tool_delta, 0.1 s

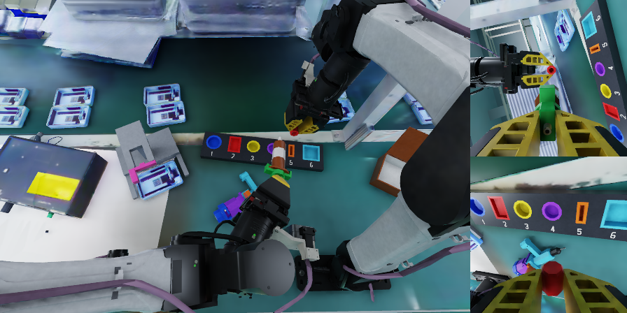R 137 452 276, -31 94 -18, 95 28 -17, 17. L 76 416 134, 46 26 85, -28 95 -13, 12. Camera 590, 0 91 41, 100 0 0

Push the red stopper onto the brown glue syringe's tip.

R504487511503493508483 L499505500498498503488
